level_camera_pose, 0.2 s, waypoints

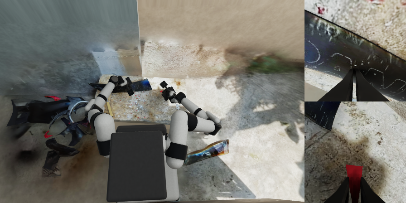R 103 1146 672, -41 71 57, 75 -9 65, 13. L -201 1167 735, -1 96 26, -84 13 -52, 3. Camera 1201, 1 89 46, 100 -1 0
R526786418459571557575491565013 L450792434499596526416513448003

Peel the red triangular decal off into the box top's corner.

R535793404458571557576493565009 L450792434499597525416513448004
